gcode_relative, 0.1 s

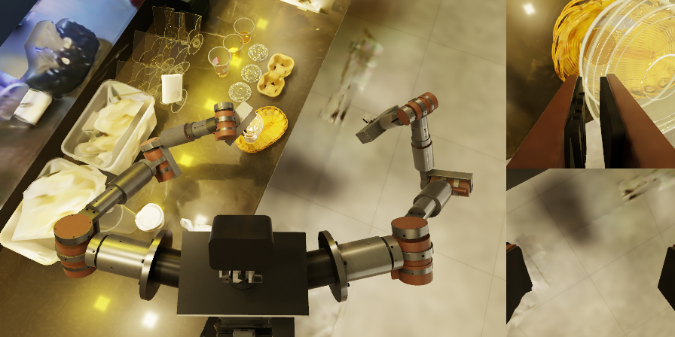R 466 -449 157, 28 3 -96, 61 -78 16, 72. L 449 22 170, 18 -15 -97, 72 -65 24, 8. Camera -39 -21 1270, 30 0 -95, 1 -100 0

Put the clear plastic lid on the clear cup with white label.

T2 G91 G1 X0.6 Y0.1 Z-1.8 A0.0 B0.0 C0.0 S0.0
